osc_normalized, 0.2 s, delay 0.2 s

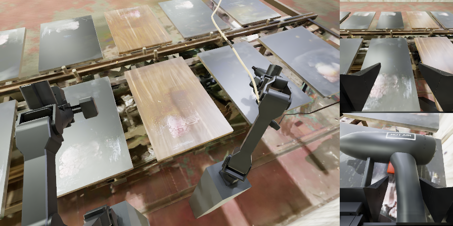R 303 -686 37, 21 -66 -72, -95 -30 0, 54. L 347 243 288, 76 -2 -64, -3 -100 0, 86. Camera -105 59 774, 53 -21 -82, -37 -93 0

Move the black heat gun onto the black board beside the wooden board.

[0.000, -0.002, -0.012, 0.000, 0.000, 0.000, 0.66, 0.000, 0.000, 0.000, 0.000, 0.000, 0.000, -1.00]
